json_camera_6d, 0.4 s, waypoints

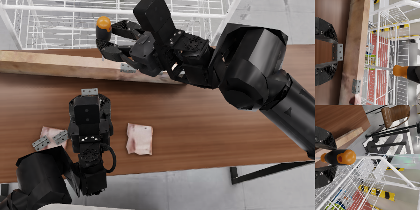R -111 -147 759, -74 -31 59, 57 -76 32, 32. L -165 -18 870, -16 -60 79, 99 -6 15, 39. Camera 976, 14 -30 -94
{"right": {"position": [-0.111, -0.147, 0.759], "rotation": [-0.349, -0.576, -0.739, 0.569, -0.757, 0.321], "gripper": 0.032}, "left": {"position": [-0.165, -0.018, 0.870], "rotation": [0.041, -0.799, -0.600, 0.986, -0.063, 0.152], "gripper": 0.039}}

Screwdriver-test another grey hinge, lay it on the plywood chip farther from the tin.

{"right": {"position": [-0.111, -0.150, 0.755], "rotation": [-0.345, -0.571, -0.745, 0.570, -0.758, 0.317], "gripper": 0.015}, "left": {"position": [-0.233, 0.077, 0.858], "rotation": [-0.263, -0.833, -0.486, 0.879, -0.415, 0.236], "gripper": 0.028}}
